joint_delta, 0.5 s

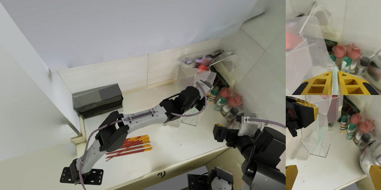R joints -24 29 58 -63 -19 -12, 175 -325 280, 84 0 -54, -1 -100 -1, 94. L joints -60 133 116 3 -8 -5, 364 -267 240, 61 -76 -22, -77 -64 4, 5. Camera -98 12 875, 56 3 -83, 6 -100 0

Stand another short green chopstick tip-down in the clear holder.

L493464349618492498495
